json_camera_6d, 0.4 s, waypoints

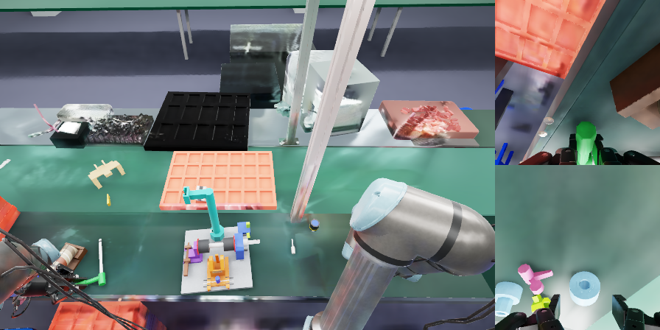R 575 251 1037, 67 32 67, -30 -71 64, 61. L -582 416 931, 62 32 72, -40 -65 64, 20. Camera 974, 0 -68 -73
{"right": {"position": [0.575, 0.251, 1.037], "rotation": [-0.674, 0.633, 0.381, -0.301, -0.706, 0.641], "gripper": 0.061}, "left": {"position": [-0.582, 0.416, 0.931], "rotation": [-0.675, 0.684, 0.276, -0.401, -0.654, 0.642], "gripper": 0.020}}

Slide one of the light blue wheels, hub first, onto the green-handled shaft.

{"right": {"position": [0.593, 0.269, 1.064], "rotation": [-0.673, 0.633, 0.382, -0.300, -0.706, 0.642], "gripper": 0.060}, "left": {"position": [-0.582, 0.416, 0.931], "rotation": [-0.675, 0.684, 0.276, -0.400, -0.655, 0.641], "gripper": 0.000}}
